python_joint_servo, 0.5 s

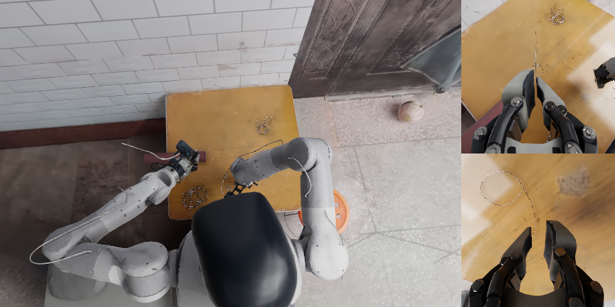R joints 12 -88 -59 -100 -37 -27 23, 311 -59 37, -1 2 -100, 66 75 1, 15. L joints 54 -22 -20 -123 29 7 -12, 411 120 230, 61 -64 -47, -72 -69 0, 1. Camera 55 3 1327, 30 -2 -95, -9 -100 -1
right.servo_j([0.217, -1.535, -1.027, -1.745, -0.645, -0.463, 0.408])
right.gripper.move(0.015)
left.servo_j([0.941, -0.380, -0.354, -2.144, 0.512, 0.128, -0.201])
left.gripper.move(0.001)

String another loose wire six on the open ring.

right.servo_j([0.195, -1.557, -1.038, -1.730, -0.671, -0.464, 0.411])
right.gripper.move(0.016)
left.gripper.move(0.000)
